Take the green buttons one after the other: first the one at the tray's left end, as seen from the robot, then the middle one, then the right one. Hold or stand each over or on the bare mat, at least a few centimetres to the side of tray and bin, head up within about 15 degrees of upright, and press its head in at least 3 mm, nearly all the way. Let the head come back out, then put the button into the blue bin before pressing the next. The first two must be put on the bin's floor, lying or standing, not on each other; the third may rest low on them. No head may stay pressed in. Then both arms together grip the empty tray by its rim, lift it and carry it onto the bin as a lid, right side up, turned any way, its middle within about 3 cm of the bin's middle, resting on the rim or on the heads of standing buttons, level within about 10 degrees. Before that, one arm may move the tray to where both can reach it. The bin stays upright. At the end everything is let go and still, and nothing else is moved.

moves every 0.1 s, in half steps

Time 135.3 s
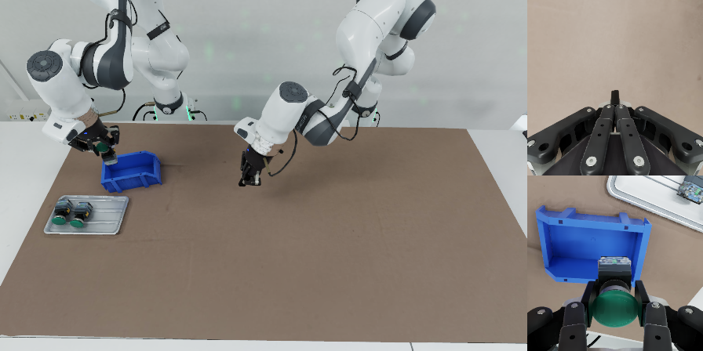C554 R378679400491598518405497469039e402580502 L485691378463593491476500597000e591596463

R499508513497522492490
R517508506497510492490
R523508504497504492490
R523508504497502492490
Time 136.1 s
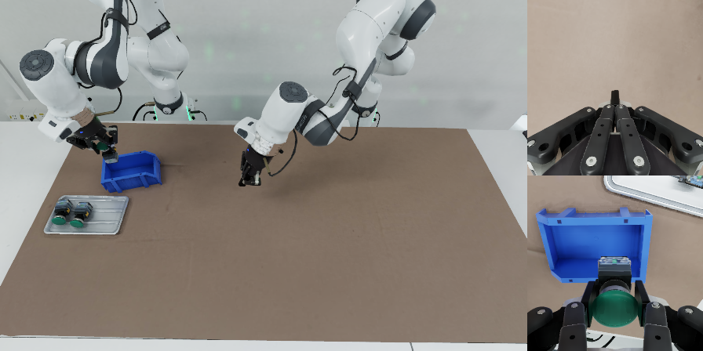C554 R379680402495598518403500476039e402580503 L485691378463593491476500597000e591596463

R504502495
R501502494
R500502496
hold
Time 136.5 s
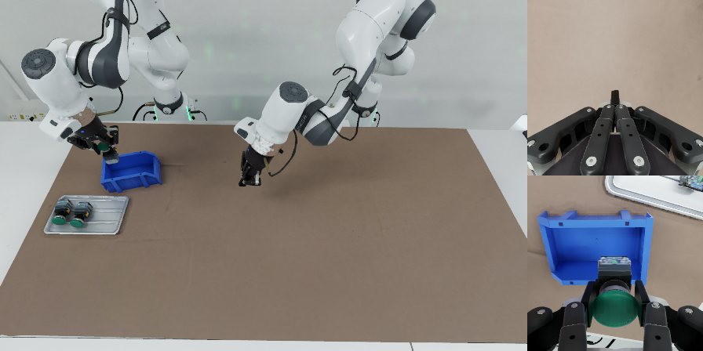C554 R380681401495598517403500476039e402580504 L485691378463593491476500597000e591596463

hold
hold
R498506499
R498512499
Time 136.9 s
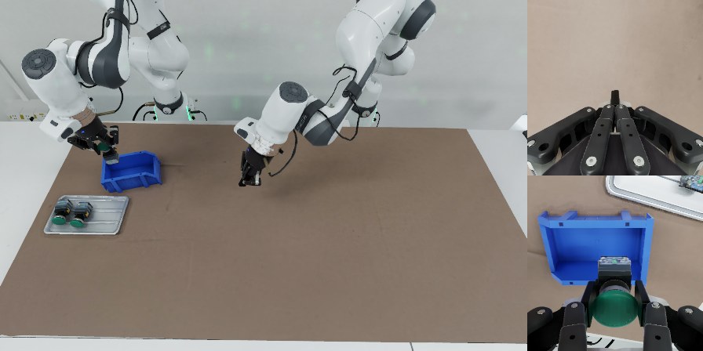C554 R380681401495599517403500475039e402580504 L485691378463593491476500597000e591596463

R498540499
R498568499
R499600497
R499622493
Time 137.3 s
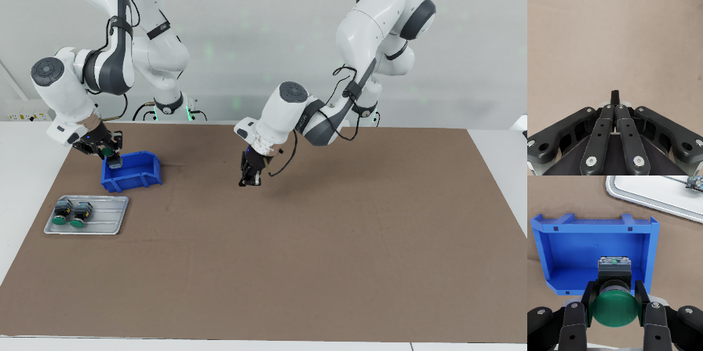C554 R380689402495599515403499475039e402580502 L485691378463593491476500597000e591596463

R500618485
R501604478507502499490
R499576478506502501490
R498556479
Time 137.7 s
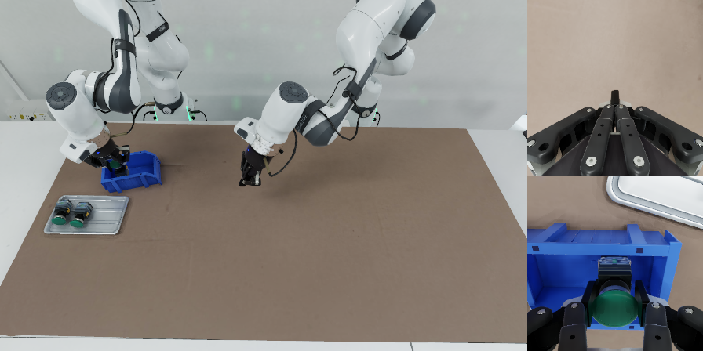C554 R380702401496599516404500474039e400580496 L485691378463593491476500597000e591596463

R497538483
R498528486
R497520488
R496516489
